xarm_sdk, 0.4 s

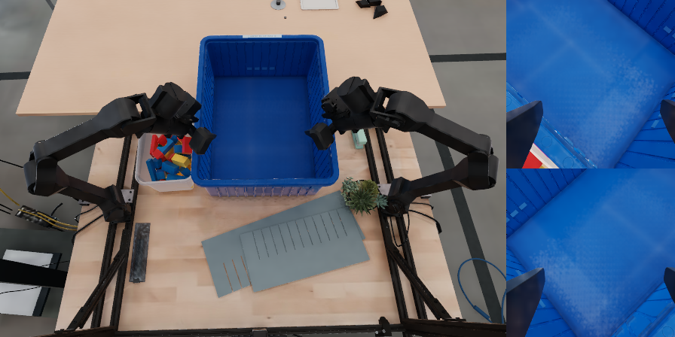R 162 -176 302, 38 55 -75, 73 -68 -13, 81. L 161 145 295, 36 -57 -74, -75 -64 13, 80. Camera -305 15 1022, 42 -1 -91, -2 -100 0
right.set_servo_cartesian([162.1, -175.5, 302.1, -170.2, -40.8, 40.6])
right.set_gripper_position(805)
left.set_servo_cartesian([161.5, 145.4, 295.2, 170.2, -41.1, -43.1])
left.set_gripper_position(789)

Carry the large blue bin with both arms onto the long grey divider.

right.set_servo_cartesian([234.7, -226.3, 281.2, -168.3, -28.1, 11.1])
right.set_gripper_position(762)
left.set_servo_cartesian([241.8, 162.9, 277.3, 168.7, -29.0, -13.3])
left.set_gripper_position(739)
